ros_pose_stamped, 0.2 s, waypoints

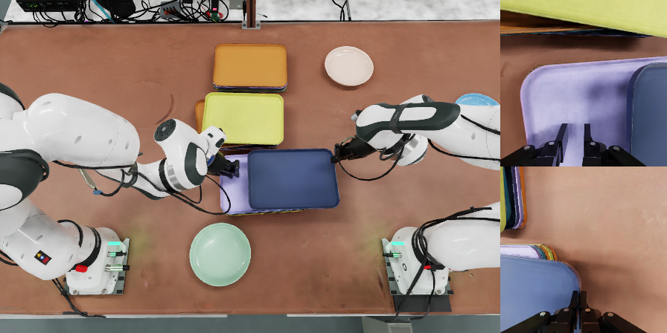R 289 -275 94, -2 44 -90, 2 -90 -44, 5. L 246 74 63, -1 -44 -90, 1 -90 44, 21. Camera -102 10 1043, 36 1 -93, 0 -100 -1
right_pose: {position: {x: 0.2891, y: -0.2753, z: 0.0936}, orientation: {x: -0.974, y: -0.011, z: 0.008, w: 0.227}}
right_gripper: {position: 0.0049}
left_pose: {position: {x: 0.2459, y: 0.0744, z: 0.0629}, orientation: {x: 0.974, y: 0.005, z: -0.004, w: 0.225}}
left_gripper: {position: 0.0213}

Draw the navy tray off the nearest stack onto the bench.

right_pose: {position: {x: 0.2911, y: -0.2734, z: 0.0937}, orientation: {x: -0.974, y: -0.011, z: 0.006, w: 0.226}}
right_gripper: {position: 0.0000}
left_pose: {position: {x: 0.2477, y: 0.0695, z: 0.0504}, orientation: {x: 0.974, y: 0.010, z: 0.001, w: 0.224}}
left_gripper: {position: 0.0217}
